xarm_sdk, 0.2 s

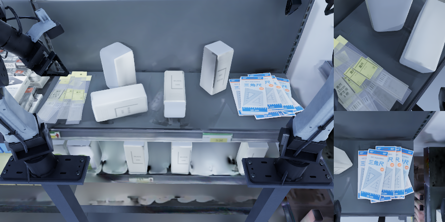R 282 -355 318, 48 1 -88, 2 -100 0, 98. L 231 308 182, 38 -47 -80, -74 -67 4, 98. Camera -353 -9 581, 71 1 -70, 2 -100 0
right.set_servo_cartesian([281.9, -354.7, 318.4, 179.8, -28.4, 1.1])
right.set_gripper_position(850)
left.set_servo_cartesian([230.6, 308.5, 181.7, 177.1, -37.0, -46.2])
left.set_gripper_position(850)

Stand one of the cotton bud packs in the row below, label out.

left.set_servo_cartesian([211.1, 283.4, 145.3, 184.2, -44.8, -68.9])
